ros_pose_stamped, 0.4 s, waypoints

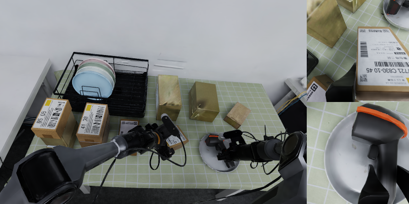R 257 -421 32, 32 6 -95, 16 -99 -1, 40. L 301 -145 104, 31 -48 -82, -90 -43 -9, 83. Camera 0 4 765, 60 -16 -79, -12 -99 11
right_pose: {position: {x: 0.2570, y: -0.4214, z: 0.0319}, orientation: {x: -0.983, y: -0.081, z: -0.162, w: 0.017}}
right_gripper: {position: 0.0397}
left_pose: {position: {x: 0.3012, y: -0.1450, z: 0.1038}, orientation: {x: 0.800, y: -0.520, z: 0.273, w: 0.122}}
left_gripper: {position: 0.0825}

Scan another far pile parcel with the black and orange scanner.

right_pose: {position: {x: 0.2784, y: -0.3905, z: 0.1252}, orientation: {x: -0.932, y: -0.210, z: -0.267, w: -0.122}}
right_gripper: {position: 0.0000}
left_pose: {position: {x: 0.3012, y: -0.1452, z: 0.1039}, orientation: {x: 0.800, y: -0.521, z: 0.272, w: 0.122}}
left_gripper: {position: 0.0420}
